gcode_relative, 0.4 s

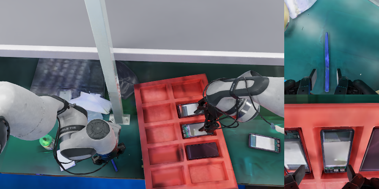R 425 -235 53, -12 43 -89, -98 -17 5, 84. L 250 133 28, 0 -1 -100, 50 -87 1, 44. Camera -27 -21 1130, 47 3 -88, 5 -100 -1

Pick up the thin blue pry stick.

T1 G91 G1 X0.1 Y0.9 Z0.3 A0.0 B0.0 C0.0 S84.2
T2 G91 G1 X-0.1 Y0.4 Z-0.1 A0.1 B0.0 C0.0 S44.8
